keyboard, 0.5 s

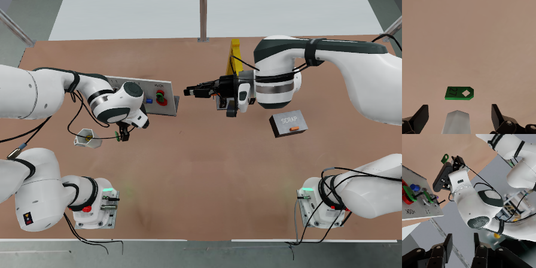R -50 557 376, -97 24 5, -20 -65 -74, 34. L -416 859 340, -48 87 -12, 34 5 -94, 87. Camera 935, -1 93 36, 100 1 0

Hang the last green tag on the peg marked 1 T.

L> a7 f7 s6 k3 q1 l1
